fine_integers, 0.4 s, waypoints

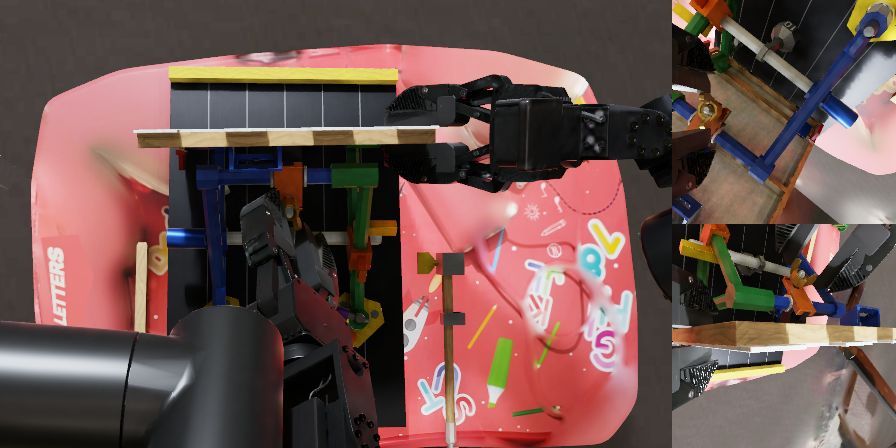R 482 -109 185, 16 72 -68, 97 2 25, 15. L 398 -4 193, 77 3 -64, 49 61 62, 33. Camera 301 7 858, 14 -8 -99, -1 -100 8
48206,-10937,18473,-16988,-19328,-9913,1456,39782,-431,19337,10086,20849,5162,3263

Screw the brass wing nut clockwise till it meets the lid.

48283,-10976,18530,-16988,-19346,-9934,0,40070,-463,19464,13091,19327,6479,2500
